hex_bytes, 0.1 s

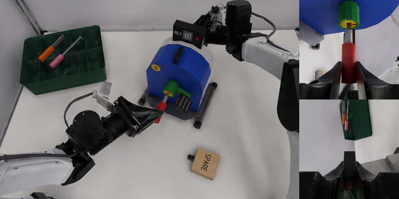R 60 532 530, -87 26 43, 24 96 -11, 16. L -14 543 270, 74 12 66, 26 -96 -12, 22. Camera 703, -5 86 50, 100 5 0

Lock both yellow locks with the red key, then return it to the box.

800800800800800800F5F8078008057FE7FE807FFF
